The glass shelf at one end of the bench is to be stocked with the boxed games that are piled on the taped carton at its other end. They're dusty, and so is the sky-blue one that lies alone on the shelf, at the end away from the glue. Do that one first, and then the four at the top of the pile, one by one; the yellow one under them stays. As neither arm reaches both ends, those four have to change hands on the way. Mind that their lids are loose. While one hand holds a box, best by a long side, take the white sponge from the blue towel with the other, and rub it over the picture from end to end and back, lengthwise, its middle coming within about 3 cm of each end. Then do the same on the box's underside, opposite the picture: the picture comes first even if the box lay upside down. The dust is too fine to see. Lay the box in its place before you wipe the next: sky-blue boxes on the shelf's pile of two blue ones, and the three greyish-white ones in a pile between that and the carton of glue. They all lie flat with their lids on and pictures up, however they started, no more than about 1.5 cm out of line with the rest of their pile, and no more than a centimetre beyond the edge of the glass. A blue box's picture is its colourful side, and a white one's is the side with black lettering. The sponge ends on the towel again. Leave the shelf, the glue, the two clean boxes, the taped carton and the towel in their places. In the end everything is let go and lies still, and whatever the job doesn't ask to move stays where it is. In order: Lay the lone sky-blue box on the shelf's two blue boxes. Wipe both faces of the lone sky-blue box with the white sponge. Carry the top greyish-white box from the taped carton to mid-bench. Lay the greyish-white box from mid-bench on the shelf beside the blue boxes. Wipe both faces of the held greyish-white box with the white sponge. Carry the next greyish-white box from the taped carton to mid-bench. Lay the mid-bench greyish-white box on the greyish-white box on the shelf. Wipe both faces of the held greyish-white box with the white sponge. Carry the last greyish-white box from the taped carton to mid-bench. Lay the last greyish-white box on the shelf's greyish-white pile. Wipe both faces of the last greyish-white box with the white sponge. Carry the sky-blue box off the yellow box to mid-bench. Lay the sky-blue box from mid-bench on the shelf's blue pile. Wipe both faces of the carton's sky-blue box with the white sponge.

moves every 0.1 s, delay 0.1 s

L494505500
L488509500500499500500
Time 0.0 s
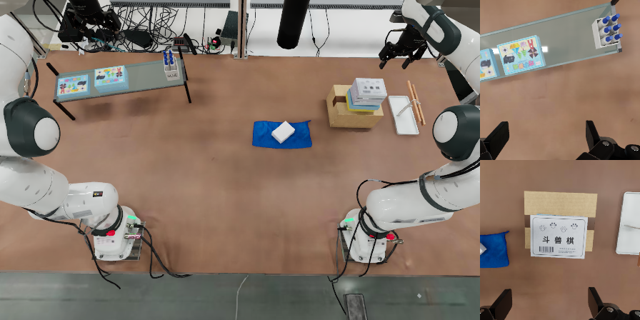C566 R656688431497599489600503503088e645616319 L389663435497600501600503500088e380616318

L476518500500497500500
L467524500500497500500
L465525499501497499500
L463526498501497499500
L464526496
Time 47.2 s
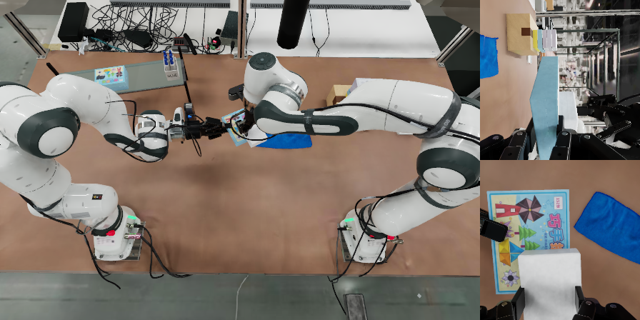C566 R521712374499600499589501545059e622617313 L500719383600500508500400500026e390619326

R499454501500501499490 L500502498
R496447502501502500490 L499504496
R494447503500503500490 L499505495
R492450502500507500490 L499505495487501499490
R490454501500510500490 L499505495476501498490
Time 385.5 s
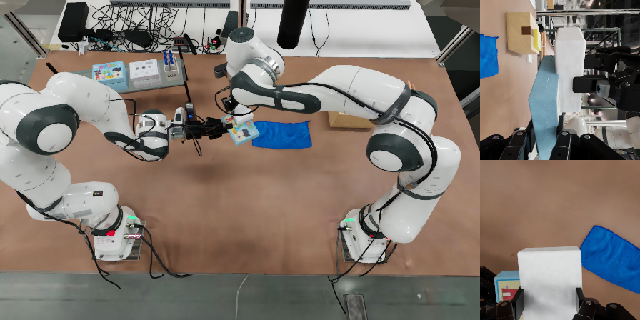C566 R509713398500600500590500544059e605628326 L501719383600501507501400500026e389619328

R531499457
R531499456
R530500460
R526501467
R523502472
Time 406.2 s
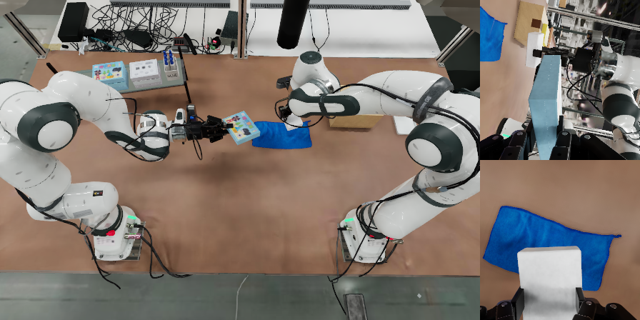C566 R567744409502600500595498530059e625619323 L502720383600500507499402519026e389620330

R490534508499492502490 L497495501519500502490
R489536508499492502490 L496496500512500502490
R488538509500492503490 L496496500507500501490
R488541509500492503490 L496496500505500501490
R489541508500493502490 L496496500504500501490
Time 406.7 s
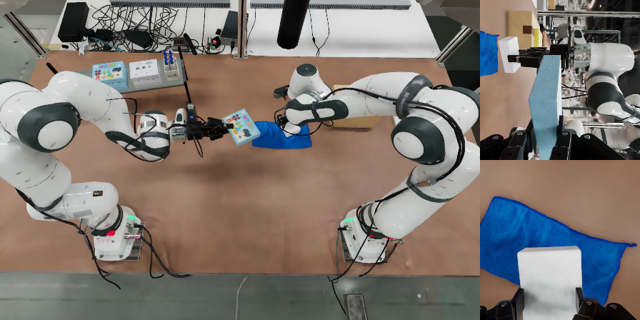C566 R567758410502600500593499538059e621622329 L502720383600500508500400503026e389620330

R490537508500495502490 L496496500503500501490
R489531508500496502490 L496496500503500501490
R489524509500496502490 L496496500503500501490
R489518508500497502490 L496496500503500501490
R489514509500497502490 L496496500503500501490
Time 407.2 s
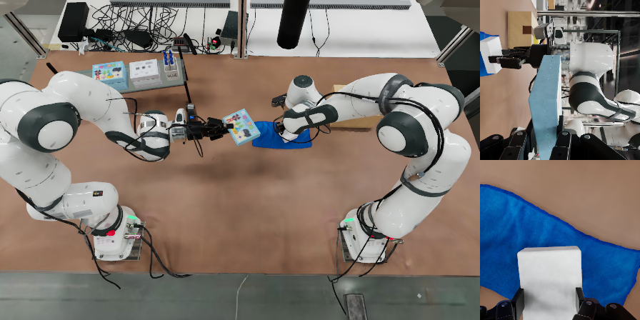C566 R567772409502600500591499541059e616627335 L502720383600500508500400503026e389620330

R489511509500497502490 L496496500503500501490
R489510510500497502490 L496495500503500501490
R489510510500498502490 L497495499
R488508510500498502490 L498497498
R488508510500498502490 L498499497
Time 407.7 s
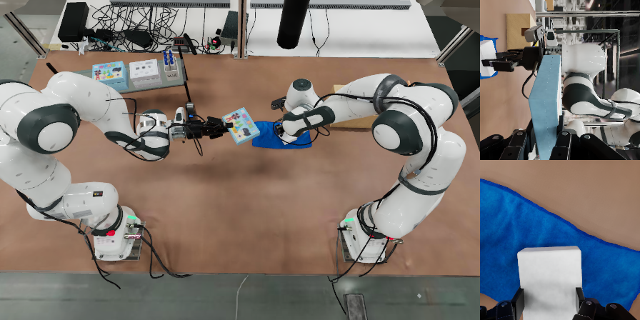C566 R567776409502600499591499541059e615628337 L502719384600500508500400501026e389620329

R488507510500498502490 L497500497
R488505511500498502490 L497501497
R488504511500498502490 L497501497
R488502511501498502490 L497501497
R487501511501498502490 L497501497
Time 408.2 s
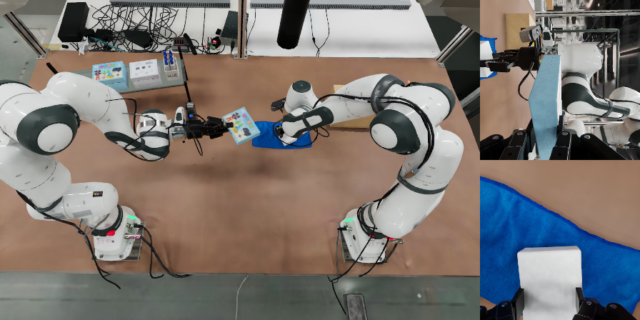C566 R567778409502600499591499541059e614629338 L502719384600500508500400500026e389619328

R488501511501498502490 L497501497
R488501510500498502490 L497501497
R488501510500498502490 L497500497
R488501510500498502490 L498500498
R489501510500498502490
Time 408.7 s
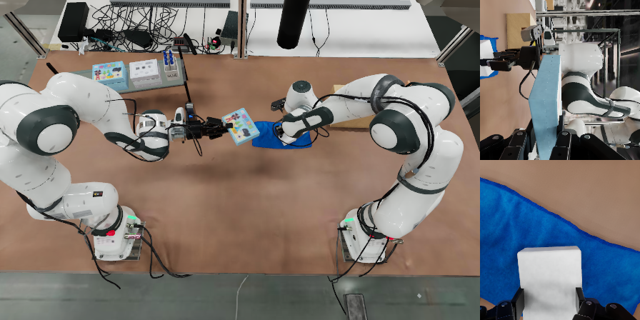C566 R567778409501600500591499541059e614629338 L501719383600501508501400500026e390619328

R489501510500498502490
R490501510
R491501509
R492501508
R492501508
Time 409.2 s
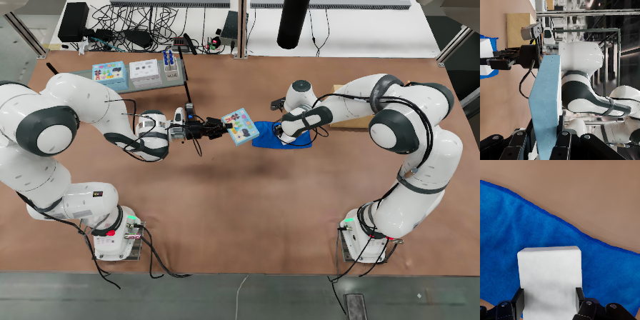C566 R566778410501600500591500542059e614630338 L501719383600501508501400500026e390619327

R492501508
R492501508
R492501507
R492501507
R493501506
R494501505
R495501505
R496500504
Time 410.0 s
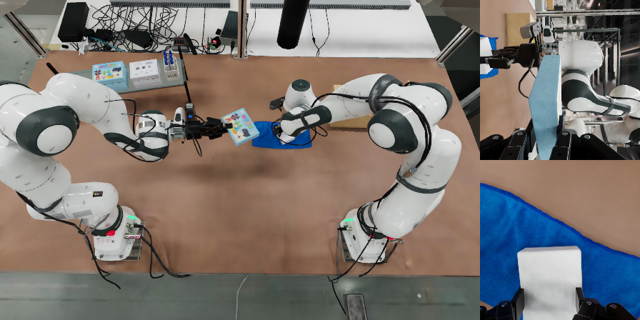C566 R565778411500600500591500542059e613630339 L501719383600501508501400500026e390619327

R498500503
hold
hold
hold
R500500500500499500529 L493499505500498500490
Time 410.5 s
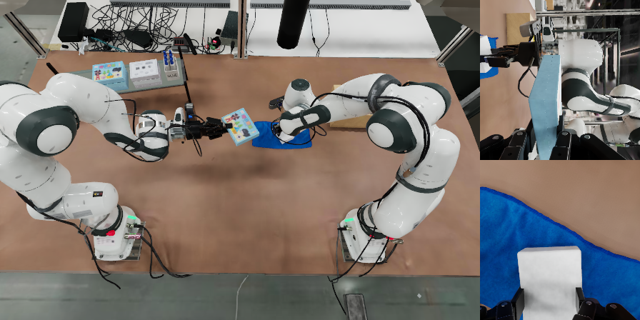C566 R564778411500600500590500543059e613631339 L501719383600501508501400500026e389619327

R500500500500499500529 L486498510500496500490
R500500500500500500529 L475497519500492500490
R500500500500500500523 L465495524500489500490
R500500500500500500510 L460495527500487500490
R500496500 L457494526500487500490
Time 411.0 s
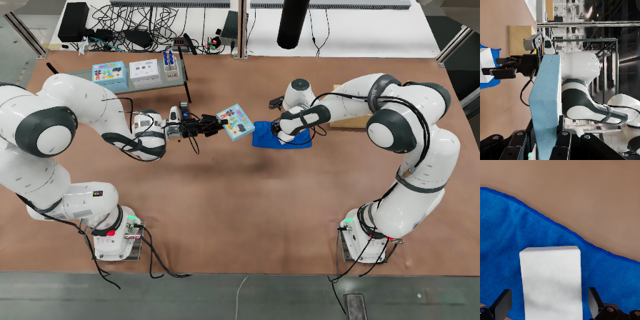C566 R564778412499600500590501543088e613631339 L495719388599500516500400500026e389618325

R500492500 L456494526500487500490
R500488500 L456494525500487500490
R501488499 L466495519499490500490
R502479497 L466496518499490501490
R503470496 L464496519499490501490
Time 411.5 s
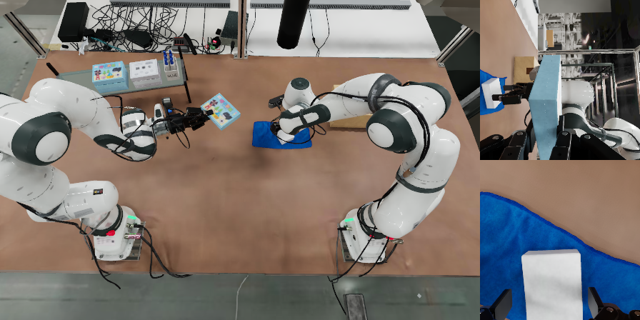C566 R563777413499600501590501543088e613630339 L480717398595500531500400500026e388616319

R504461495 L459495523499488500490
R504464494 L466496518499490500490
R505461494 L464496518499490500490
R506460493 L463497518499490500490
R506457493 L458497521499489500490
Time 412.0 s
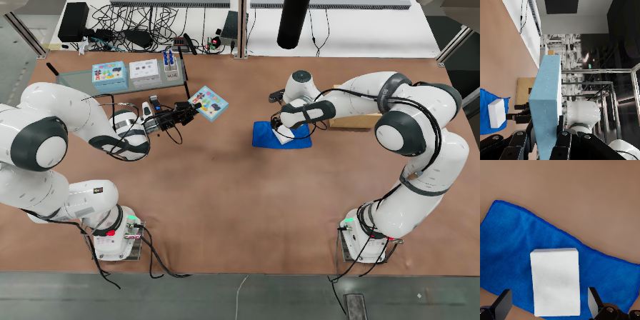C566 R563767413499600500590501543088e616627335 L468716406590500543500400500026e387615314

R507464494 L465497517499491500490
R507463494 L464497516499490500490
R507464494 L462497517499490500490
R507462495 L458497518499489500490
R507468496 L465498515499491500490
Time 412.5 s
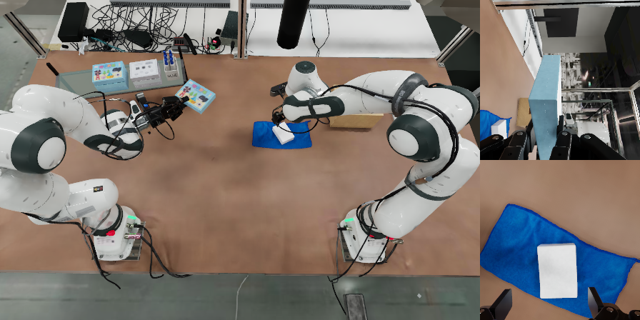C566 R563756413498600500590502543088e620623330 L454715414584500554500400499026e387615311

R507473496 L463498515499491500490
R507478496 L461498515499490500490
R507481496 L456497517499489500490
R507484496 L464498514499491500490
R507487496 L463498513499491500490
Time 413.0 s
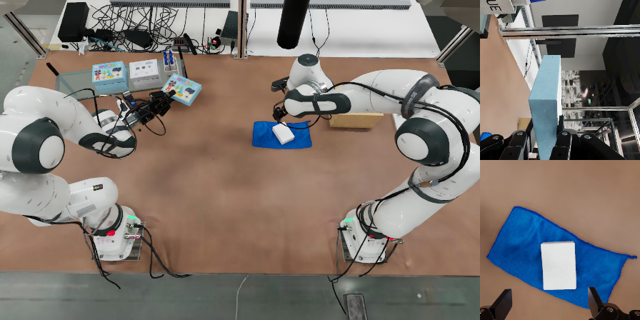C566 R562748412498600500590502543088e622621327 L440714420576499565500400499026e386615309

R507490496 L461499514498490500490
R507492496 L455499515498489500490
R507493496 L463500512498491501490
R507493497 L461501512498490501490
R506495498 L459501512498490501490
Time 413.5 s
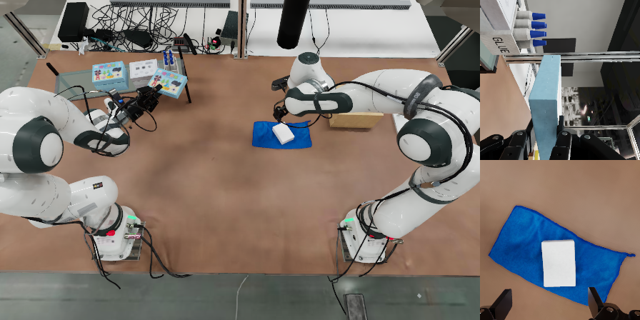C566 R563746412498600499590502544088e623620326 L426712426568498573499400499026e385614308

R505498499 L454502514498489501490
R505500499 L462503511497491501490
R505502499 L460503511497491501490
R504502499 L459503512497490501490
R504502499 L453502513497489502490
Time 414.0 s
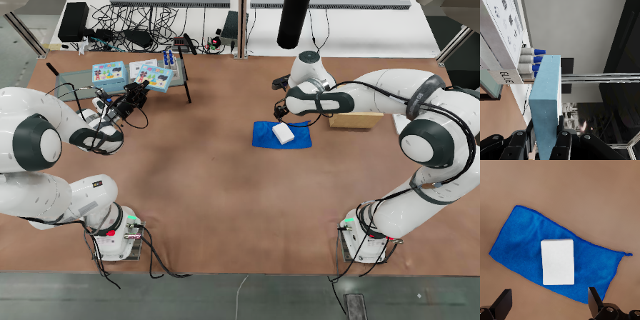C566 R563745412498600499590502544088e624620325 L412711430559497580498400498026e384614307

R504502498 L461503511497491502490
R504502498 L460503511497491502490e493500499
R504502498 L458502512497490501490e492500500
R504502498 L453502514497489501490
R504502498 L464503513497492502490
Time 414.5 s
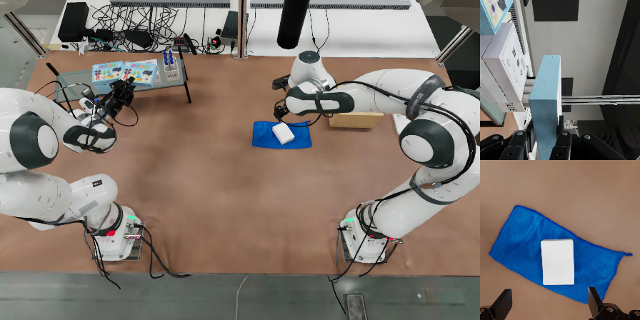C566 R563745412498600499590502544088e624620325 L397709434549497587498400498026e383614307

R503501499 L464504513497492502490
R502500499 L461504514497491502490
L454505514497490502490
L460506513497492502490
L458510513496491502490
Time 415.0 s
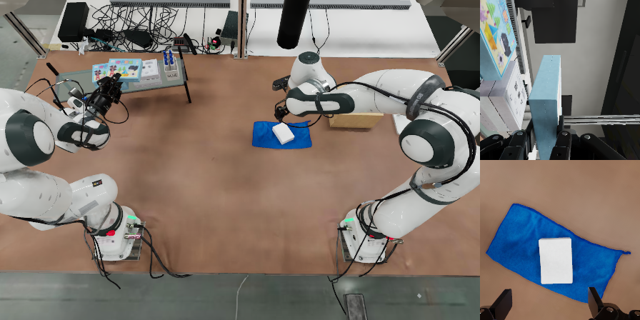C566 R564746412500600499590501544088e624620325 L383708437539497592498400497026e381614306

L456514514496491502490
L454516514496491501490
L463517513496493501490
L468524514496494501490
L474528514496495501490
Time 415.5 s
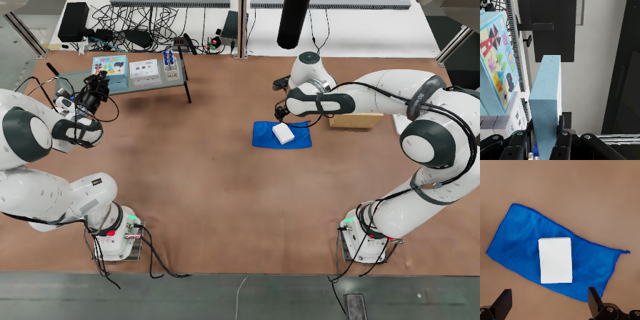C566 R564745411500600500590501543088e624620325 L370707438530497595498400497026e379614307

L476530515496495502490
L477529514497495502490
L480527513497496503490
L482524512498497503490
L485523511498498503490
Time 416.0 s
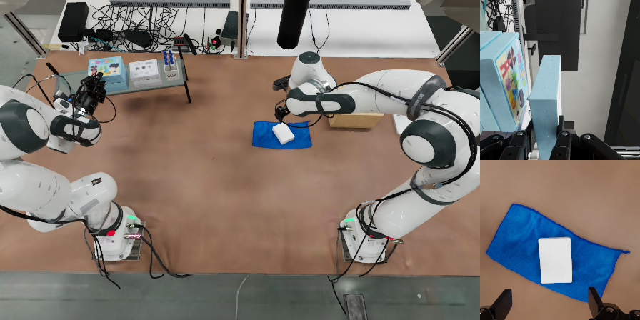C566 R564745411500600500590501543088e624620325 L363711440525498597498400499026e376615312

L486522511498498502490
L487522510498498502490
L487522510499498502490
L489520509499498502490
L491519508499499502490
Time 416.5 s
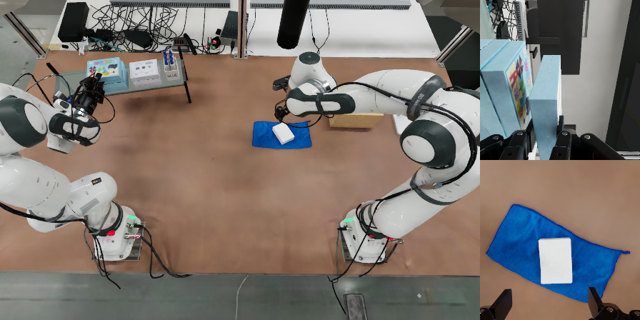C566 R564745412499600500590501543088e624620325 L361714441523499597498400499026e374615315

L493517508498499503490
L493515507498499503490
L494514507499499503490
L494515507498499503490
L494515507498499503490
L494515507498499502490
L494515507498499502490
L494515507498499502490
L495515506498500502490
L495515506498500502490
L495514506
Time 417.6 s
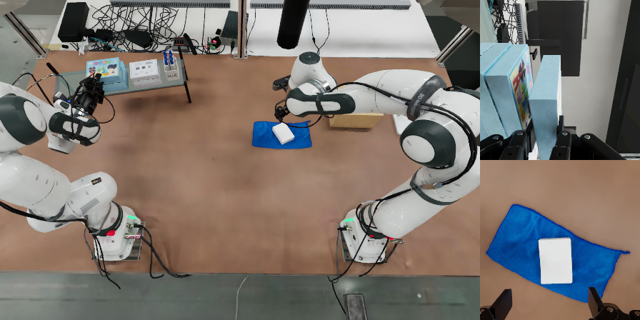C566 R564745412499600500590501543088e624620325 L360715442523498597498400499026e373616316

L496513505
L497512505
L497511504
L497511504
L497510504
L497510504
L497511504
L497511504
L498511504
L498511504
L498511503
L498511503
L497512503
L497513503
L497516503
L497518503
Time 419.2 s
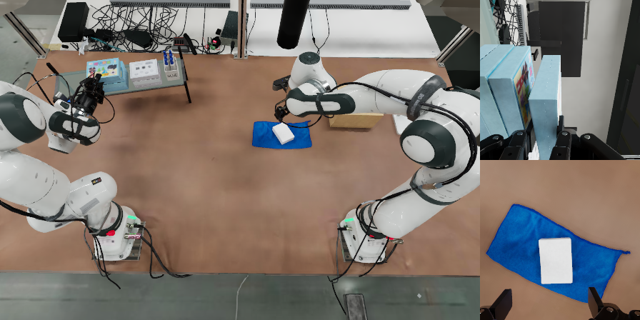C566 R564745411499600500590501543088e624620325 L359716442522499597498400499026e372616318

L497518503
L497518504
L497516504
L497514504
L497512504
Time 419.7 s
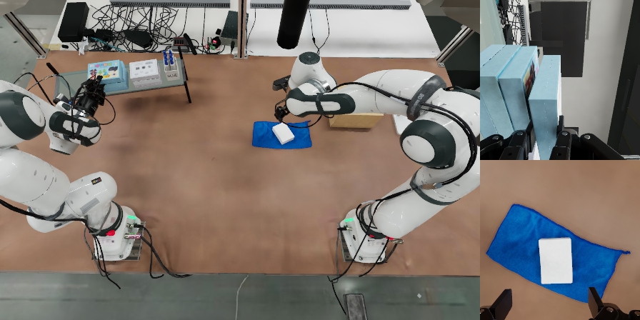C566 R564745411499600500590501543088e624620325 L359719442522499598498400500026e371616319

L497511504
L497510503
L497510503
L497510503
L497510503
L497510503
L498510503
L498509503
